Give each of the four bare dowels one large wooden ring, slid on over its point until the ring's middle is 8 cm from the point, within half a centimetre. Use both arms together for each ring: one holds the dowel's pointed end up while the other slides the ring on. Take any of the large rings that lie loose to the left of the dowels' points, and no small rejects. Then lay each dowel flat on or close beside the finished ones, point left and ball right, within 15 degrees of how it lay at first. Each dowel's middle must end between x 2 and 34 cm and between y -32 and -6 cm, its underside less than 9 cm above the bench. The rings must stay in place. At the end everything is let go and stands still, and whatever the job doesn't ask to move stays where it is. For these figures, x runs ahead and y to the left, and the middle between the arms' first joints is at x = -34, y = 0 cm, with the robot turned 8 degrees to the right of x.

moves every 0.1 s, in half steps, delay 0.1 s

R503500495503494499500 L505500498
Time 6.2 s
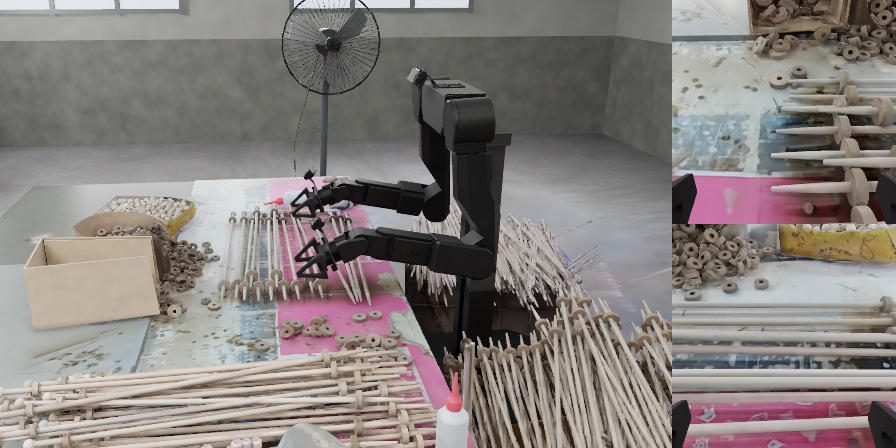C520 R461678769408537491491500600099e580674791 L471677650408537490489500599099e592675653

R509502486504488495500 L510500498501500498500
R515504483507480494494 L518502495
R518498475509472495494 L523500493501498498500
R522500471514468493491 L535500487502496496495
R527502466515466491494 L539496487502496496495
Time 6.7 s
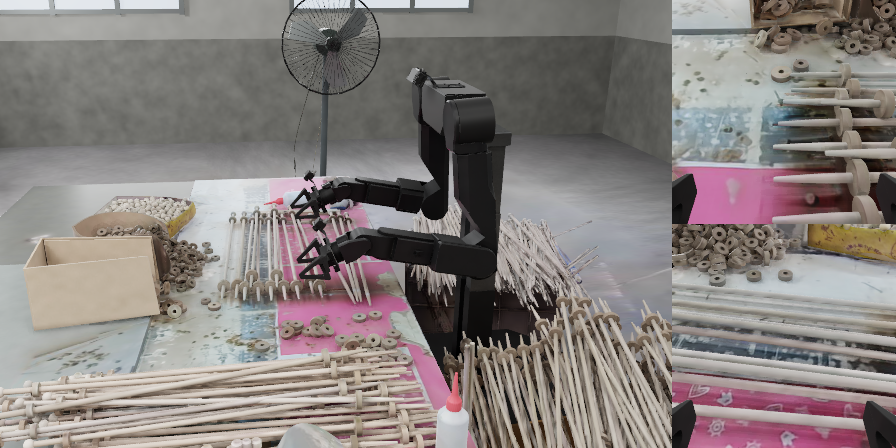C520 R463678764411542480476496597092e579673796 L474678650409539489488500599098e594674653

R529502465513464491491 L545496483502496496493
R527498466512464492494 L550496483502496496495
R526498468512464492492 L552496478500496496492
R523496464512464492495 L555496477500496496495
R516490466513464495491 L555494472498494495493
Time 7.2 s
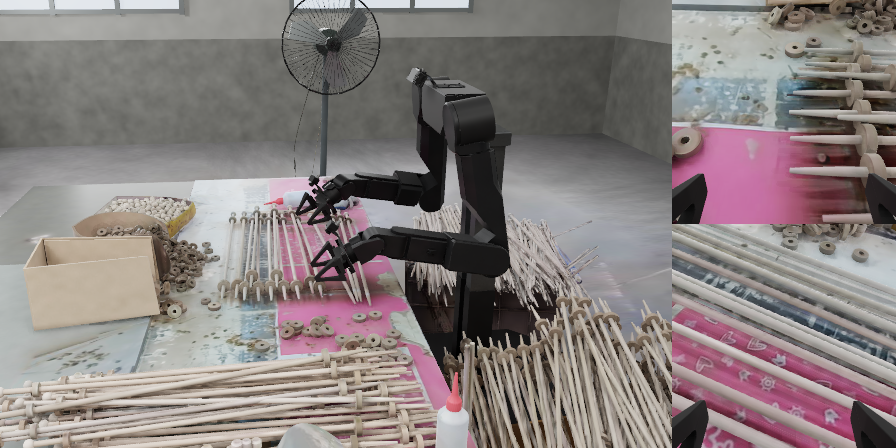C520 R471682756426554460447490584078e575669808 L484679647411544487485499599086e603673654

R510484465512464497494 L556496475501494494495
R511486467513464495491 L554494479501496494493
R513490466513464495494 L555494477498496495495
R512494468513466495491 L553492476500496496493
R513498471514466493495 L555494477501496494495
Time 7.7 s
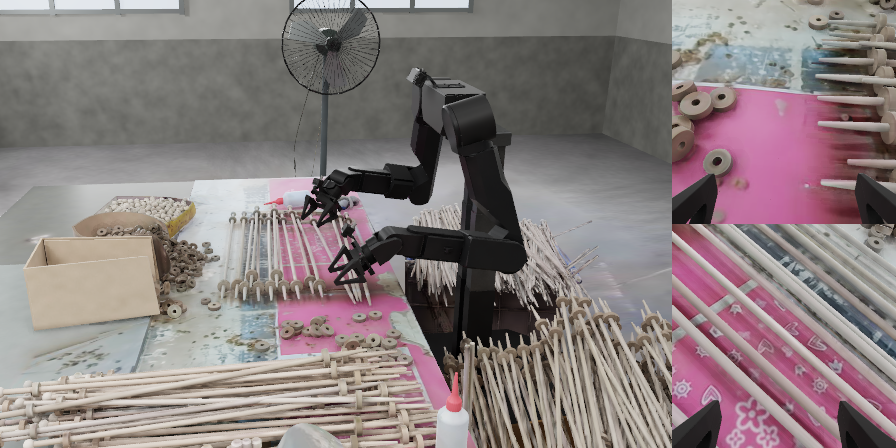C520 R477681746445563445422486561063e566664816 L496681642415551483480498598074e613670653

R513502473515466491492 L553492476498496495492
R510502474514466493494 L555494477498496495495
R511502472514466493491 L555494477499496493493
R512504475515466491494 L555494477499496493495
R512504475515466491491 L552492478500496496492
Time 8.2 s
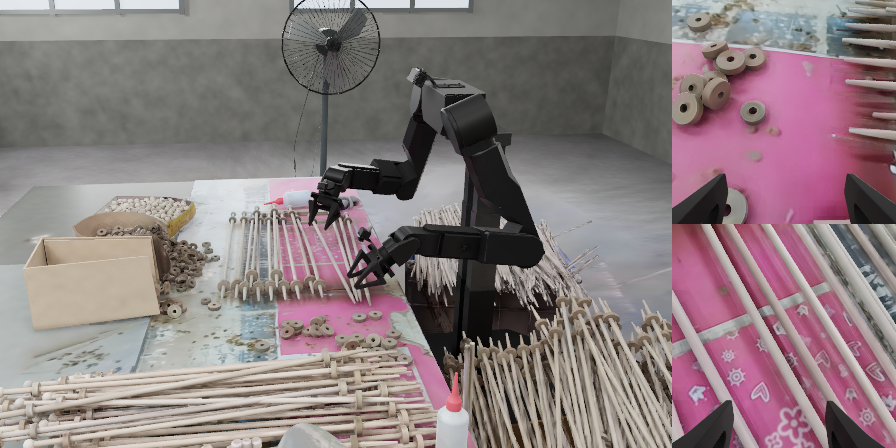C520 R483682737469573439406487532049e553660819 L509682637420557480475499597063e624666653

R509504476515468491494 L554494479500496496495
R512504475515468491492 L551496480499496493493
R512504475515466491494 L549498479499496493500
R513506473512466492491 L535504481500496496495
R509508471512468492494 L527514484498496495500
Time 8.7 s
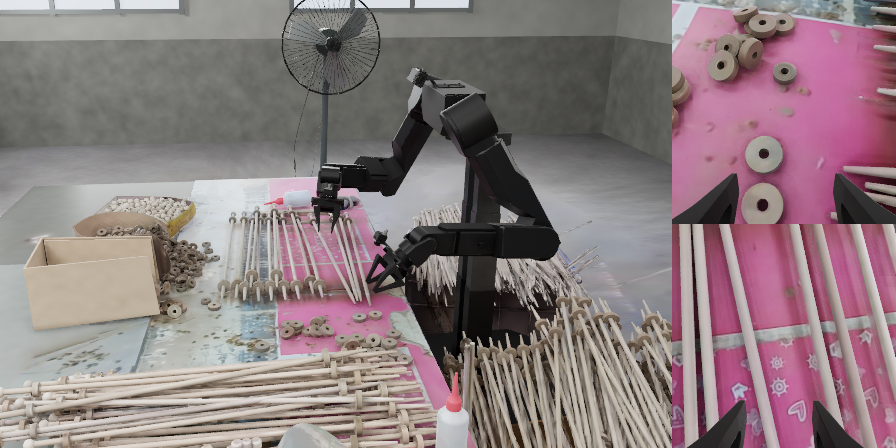C520 R489683730494582443400493501035e538656817 L520684633425562478471499596051e633661653

R508518477512472492493 L511520490500498496500
R501524487509476495500e448474489 L506524492
R501524498507484494500e461474498 L503526493500498496500
R493520510506494496500 L503520495
R490516517 L501514498
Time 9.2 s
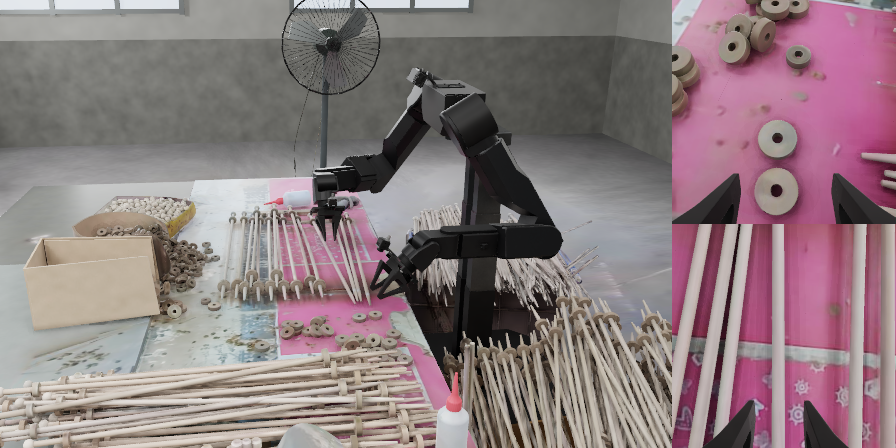C520 R493688725509586450402499480026e527652813 L522687631427564476469500595050e634660653

R489516519 L498510499
R489518519 L498508499501500498500
R492518518 L498508499
R493518519 L496508500
R496516518 L498508499
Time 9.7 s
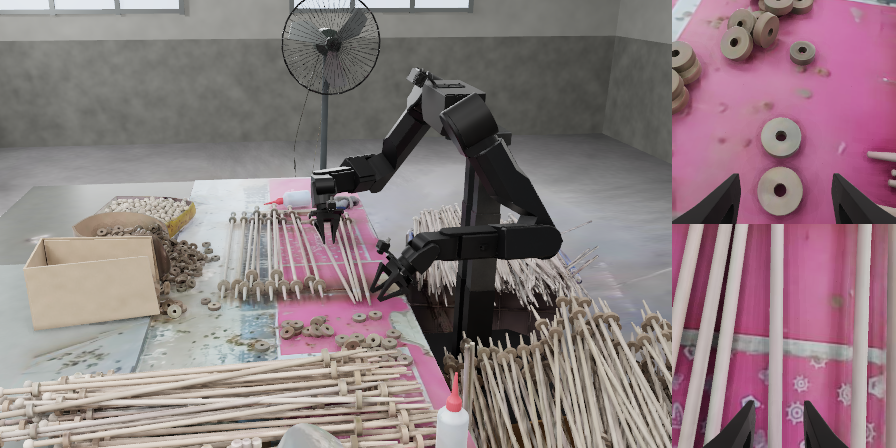C520 R492691726510586450402499479026e527652813 L522688630427564475468500595050e634660653

R497512516 L497506501
R498510514 L497504501
R498508514 L497504501
R498508514 L497504501
R499508513
R499508513
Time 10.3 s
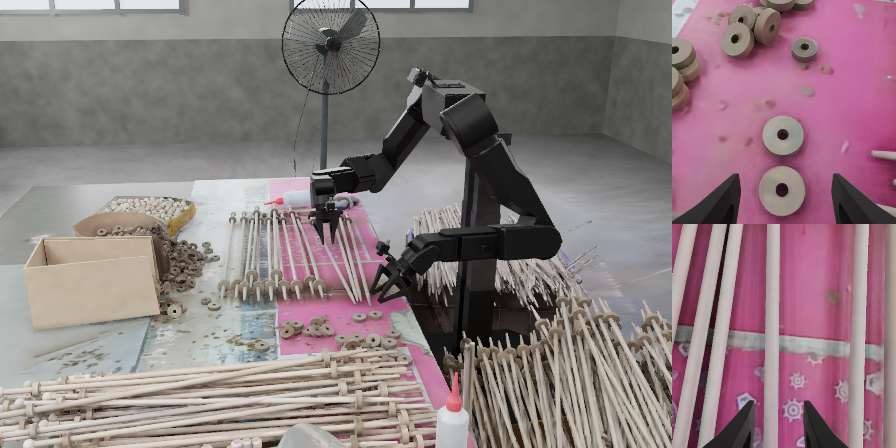C520 R491691726510586450402499479026e527652813 L522689630428565475468500595050e634660653

R499506511
R502504505
R503504503
R504504502
R502502501
hold
R504502500
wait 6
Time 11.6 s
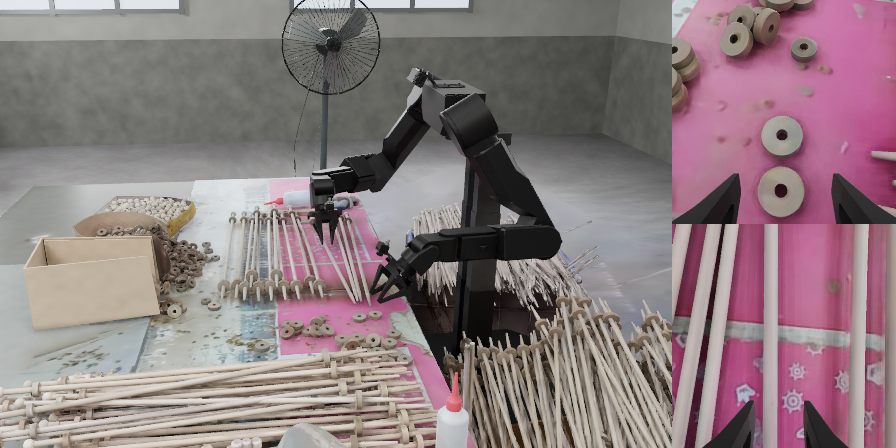C520 R491692728510586451402499480026e527651814 L522689630428565475468500595050e634660653

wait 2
R502504501 L498506499
R503508503 L499512497
R502508505 L499512497
R501510507 L501514498
R499510506 L496514498
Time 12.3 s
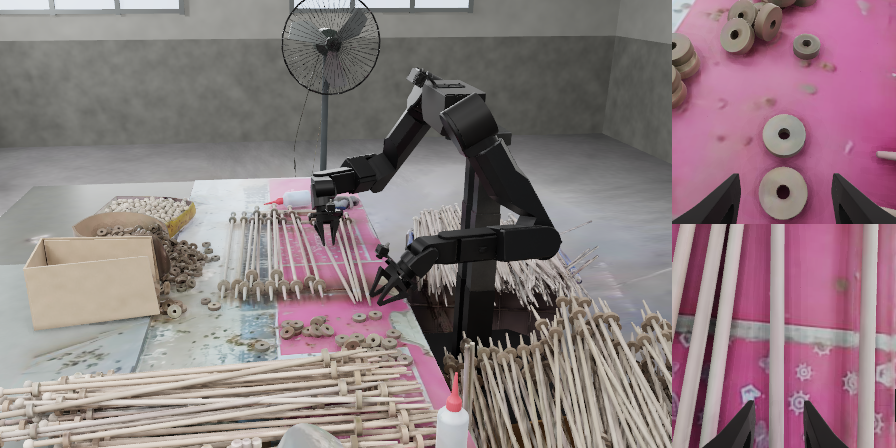C520 R492693728510586450402499479026e528652814 L522691630428564475468500595050e633660653

R501510507 L498516499
R499512506 L499514497
R498514508 L499516497
R500512509 L499516497
R498512508 L498516499
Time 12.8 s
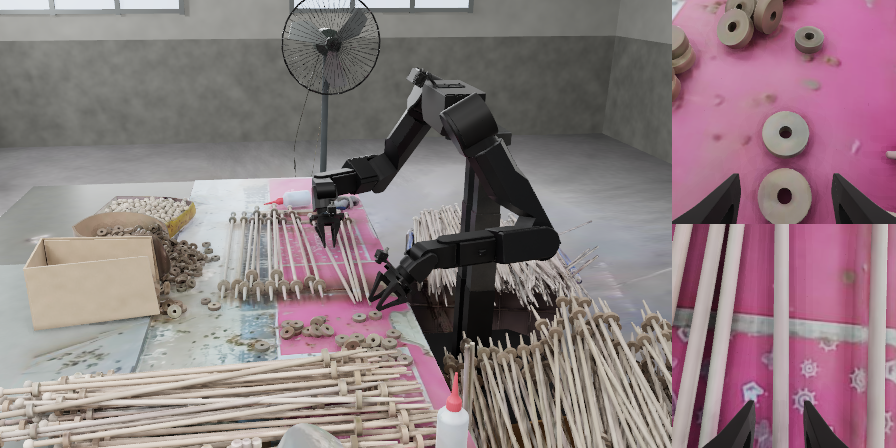C520 R493695729510586450402499479026e529653814 L521695629428564475468500595050e633661653

R496514509 L501516498
R497514507 L501516498
R497514507 L501516498
R497512507 L500516500
R495512506 L500514500
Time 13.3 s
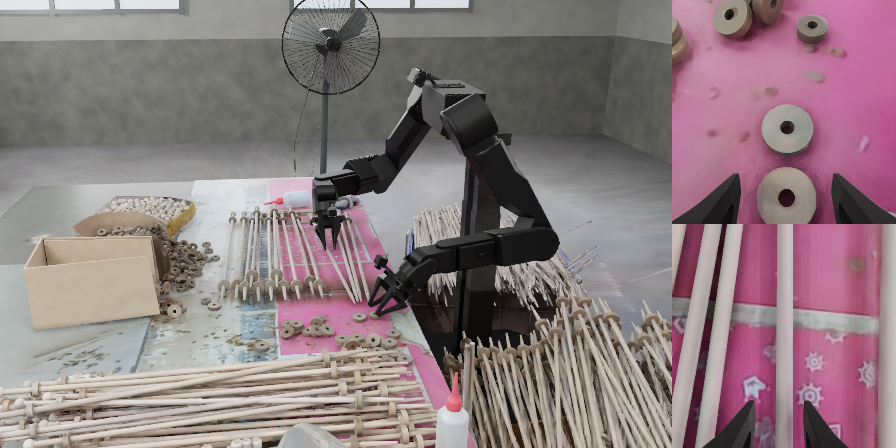C520 R493698731510586450402499479026e531653815 L521698629428564475468500595050e632661653

R495512506 L500514500
R497514507 L500516500
R497512507 L500514500
R498508504 L502508501
R497504503
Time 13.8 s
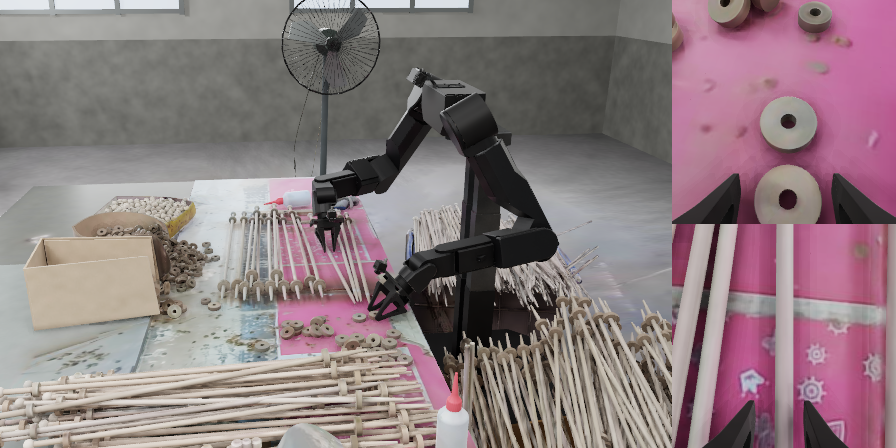C520 R493700732510586450402499479026e531653815 L521701628428565475468500595050e632661653

R497504501
R497504501
R497502501
hold
hold
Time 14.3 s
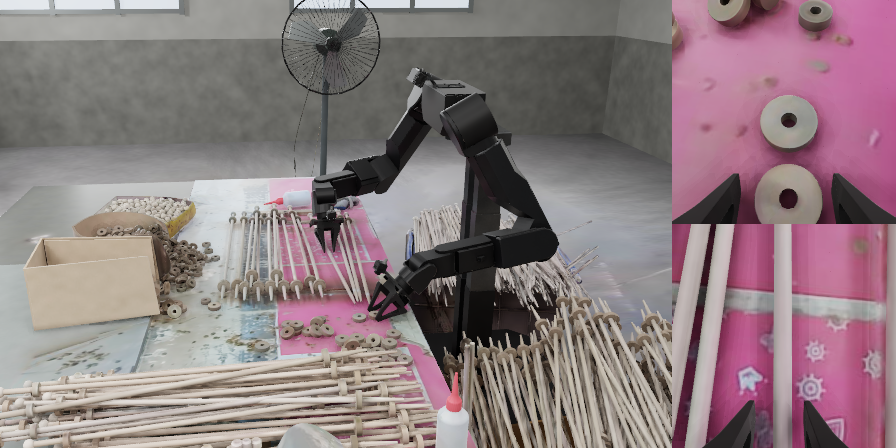C520 R492700732510586451402499480026e531653815 L521701628428565475468500595050e632661653

hold
R498500499500502500474 L499500502501500498460
R498500499500502500474 L501500503501500498460
R501500498500500500488 L499498502500498500466
R501500498500500500492 L500498500500498500468
R501500498500500500492 L499498502502500501468
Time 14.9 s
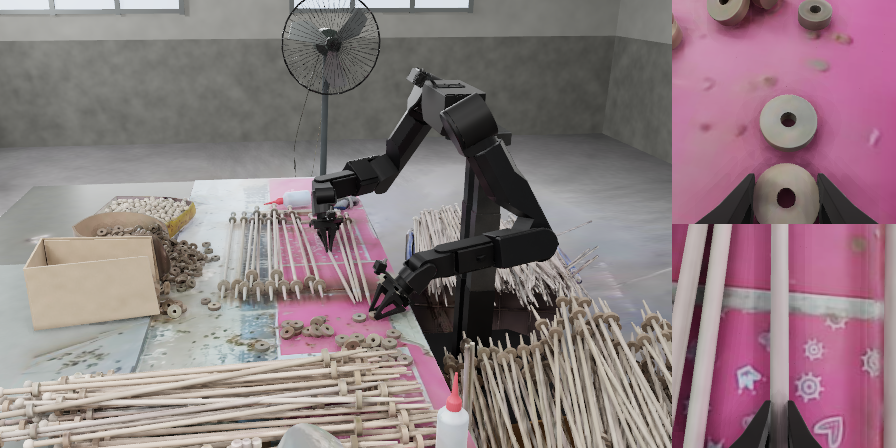C520 R492700732510586451402499480009e531653815 L521701628428565475468501595033e632661653

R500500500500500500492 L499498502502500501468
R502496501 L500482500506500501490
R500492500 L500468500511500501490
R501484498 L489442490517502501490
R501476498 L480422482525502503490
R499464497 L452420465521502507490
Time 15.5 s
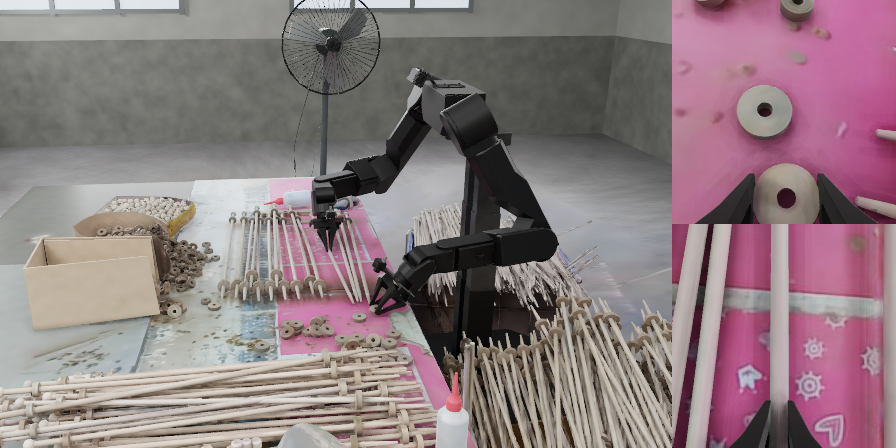C520 R492700732510586451402501481009e531653815 L521698632430571487468485593033e630662652

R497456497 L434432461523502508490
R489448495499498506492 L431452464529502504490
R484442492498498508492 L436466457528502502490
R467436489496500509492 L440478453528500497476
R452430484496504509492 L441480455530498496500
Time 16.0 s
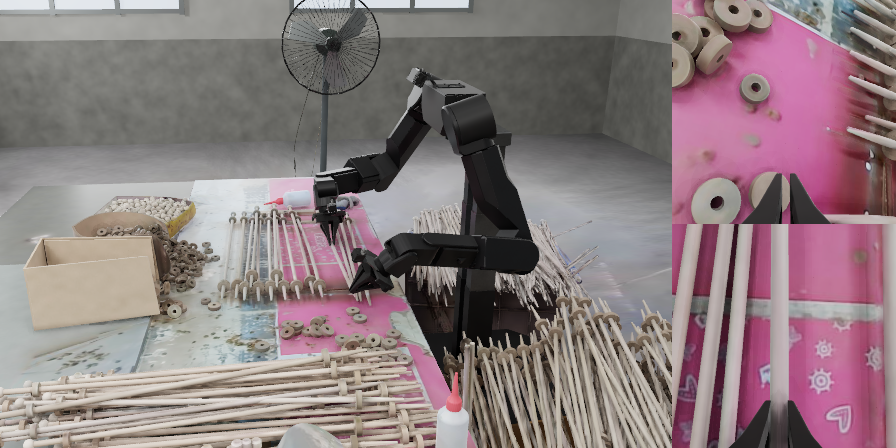C520 R494694732512586451401504483009e531652817 L505685630428568512473456585002e616666642

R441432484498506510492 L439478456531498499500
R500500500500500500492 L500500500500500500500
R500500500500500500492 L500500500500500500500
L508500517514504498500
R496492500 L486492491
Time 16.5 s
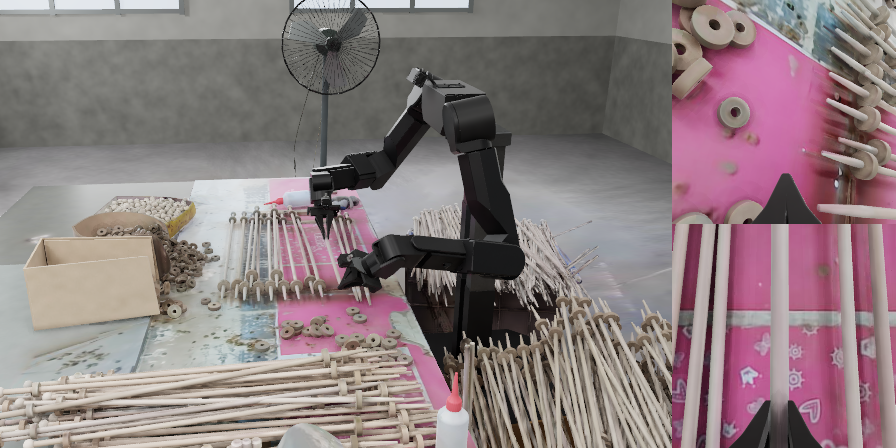C520 R490689731509586450401504487009e528650817 L499682629429565525474442577000e607667638

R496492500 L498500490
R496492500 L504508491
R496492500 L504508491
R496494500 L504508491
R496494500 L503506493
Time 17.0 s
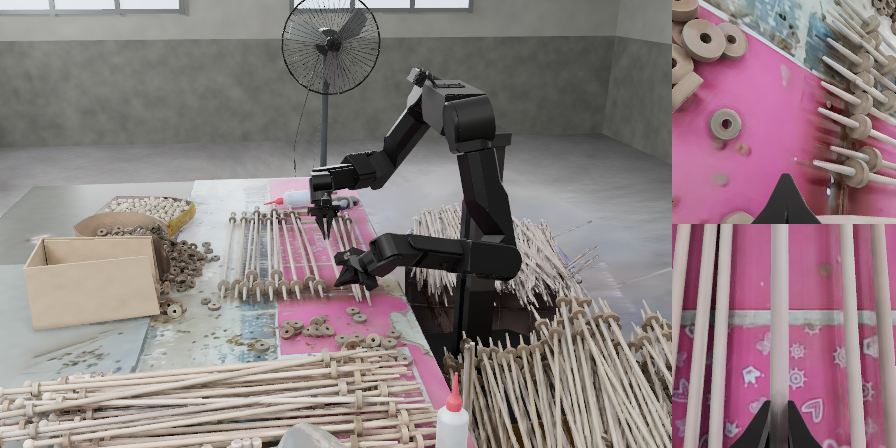C520 R490689732510586450401504488009e528650817 L497681629428564525475441577000e605668638

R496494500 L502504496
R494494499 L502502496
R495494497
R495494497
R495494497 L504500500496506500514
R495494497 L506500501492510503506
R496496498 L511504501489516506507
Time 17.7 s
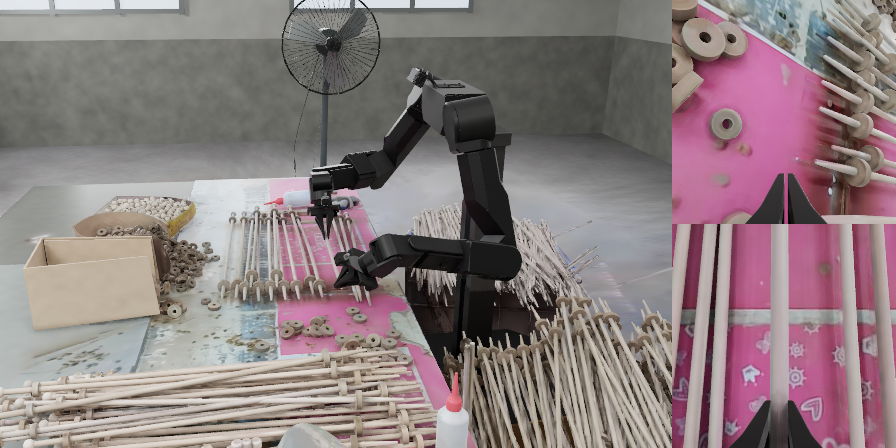C520 R490689732510586450401504488009e528650817 L497681629428564526476442578004e606667637

L515506500484524506500
L519506502482528505509
L519506507481530507508
L519506507483530508511
L519508507482530505508
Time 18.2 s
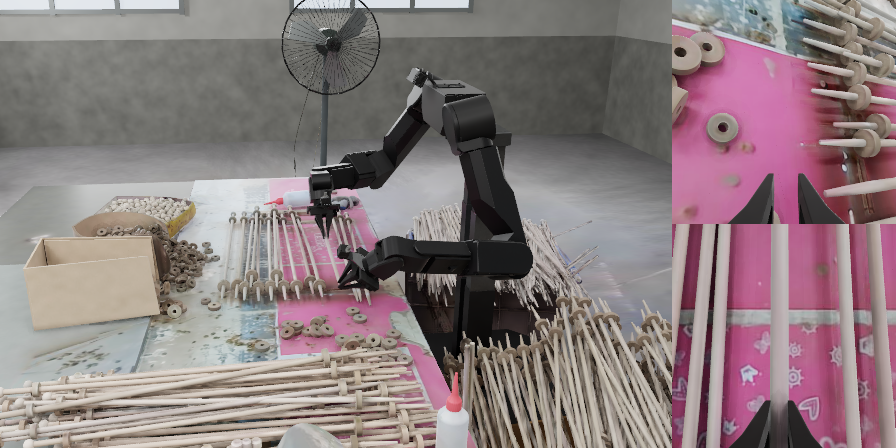C520 R490689732510586450401504488009e528649817 L500681630428562532500454589014e610663630

L517508506481530507511
L518508508481532507508
L520512505480530504511
L518510504480530506508
L517510506481530509510
